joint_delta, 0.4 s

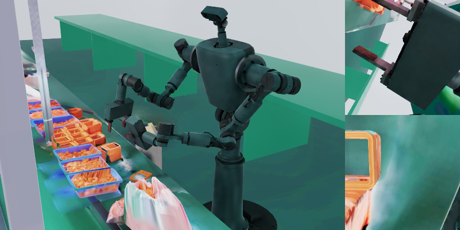R joints 158 -111 63 65 -2 -125 -79, 585 -256 123, 9 -21 -97, -94 -33 -1, 86. L joints -116 -122 107 -76 -56 59 -36, 592 -108 176, 18 -98 -4, 38 3 92, 86. Base. Camera 1225 1514 868, -45 -83 -34, -88 48 0

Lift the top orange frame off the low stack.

B520496505
